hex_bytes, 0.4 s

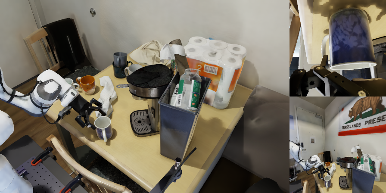R -211 853 739, 73 62 -30, 41 -4 91, 90. Camera 936, 0 68 74, 100 0 0

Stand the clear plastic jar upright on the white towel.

6687F561E76D8836D3000
